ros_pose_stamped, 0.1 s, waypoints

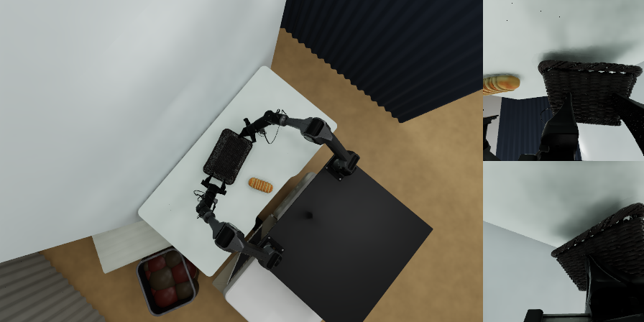R 517 -79 101, 35 67 -65, -87 49 3, 0. L 455 190 94, 31 -71 -63, 95 26 17, 67. Camera 305 151 1414, 9 -9 -99, -75 -66 0
right_pose: {position: {x: 0.5170, y: -0.0786, z: 0.1015}, orientation: {x: -0.455, y: 0.786, z: 0.223, w: 0.355}}
right_gripper: {position: 0.0000}
left_pose: {position: {x: 0.4548, y: 0.1895, z: 0.0937}, orientation: {x: 0.576, y: 0.696, z: -0.197, w: 0.382}}
left_gripper: {position: 0.0667}

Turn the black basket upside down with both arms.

right_pose: {position: {x: 0.4711, y: -0.0348, z: 0.0648}, orientation: {x: -0.489, y: 0.758, z: 0.273, w: 0.335}}
left_pose: {position: {x: 0.4278, y: 0.1455, z: 0.0753}, orientation: {x: 0.568, y: 0.701, z: -0.263, w: 0.343}}
left_gripper: {position: 0.0663}
